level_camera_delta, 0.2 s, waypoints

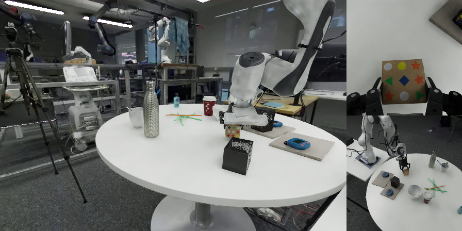R 266 249 707, 11 84 54, 98 0 -20, 56. Camera 300, 0 26 97, 100 -1 0

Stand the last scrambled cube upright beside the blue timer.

R522450493489498501461
